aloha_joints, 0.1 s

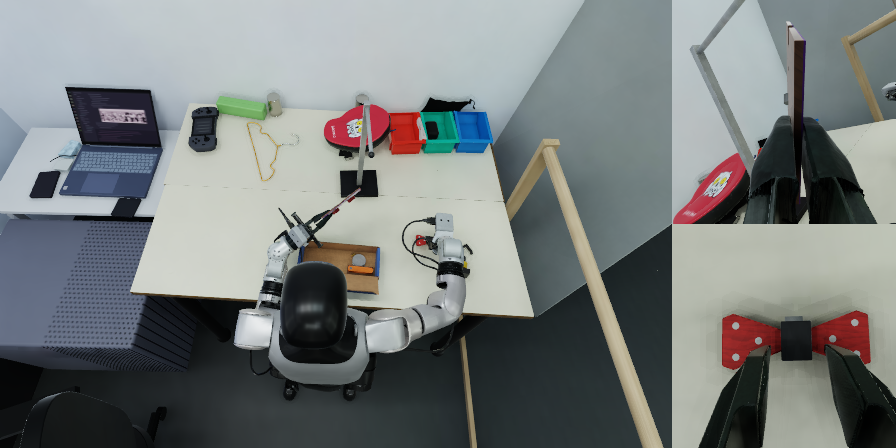R joints -32 -58 13 26 54 61 7, 348 -335 44, 57 -3 -82, -6 -100 0, 32. L joints -18 3 -5 4 -2 -23 -44, 334 -4 209, 51 -77 39, -67 -63 -38, 4. Camera -186 -34 1072, 49 1 -87, 3 -100 1
[-0.316, 0.059, -0.080, 0.073, -0.034, -0.398, -0.768, 0.05, -0.566, -1.012, 0.232, 0.453, 0.944, 1.060, 0.124, 0.39]

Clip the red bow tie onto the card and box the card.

[-0.316, 0.059, -0.080, 0.073, -0.034, -0.398, -0.768, 0.00, -0.593, -0.987, 0.270, 0.510, 0.904, 1.018, 0.156, 0.37]
